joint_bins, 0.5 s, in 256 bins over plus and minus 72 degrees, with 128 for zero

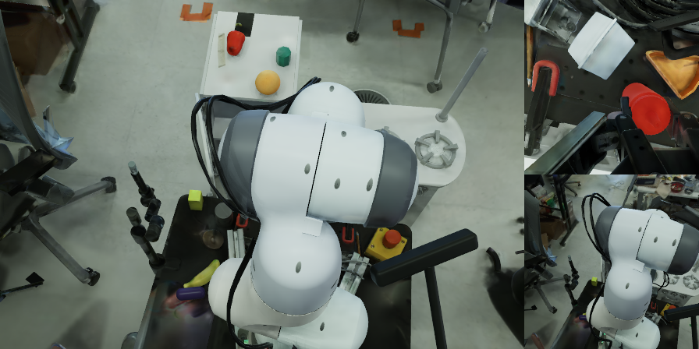R joints -7 0 4 -169 -8 160 -11, 281 -15 -37, -16 -4 -99, -28 96 1, 32. Camera -190 7 1106, 45 8 -89, 17 -98 0

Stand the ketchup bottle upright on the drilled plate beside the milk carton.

127 128 129 128 128 128 128 0
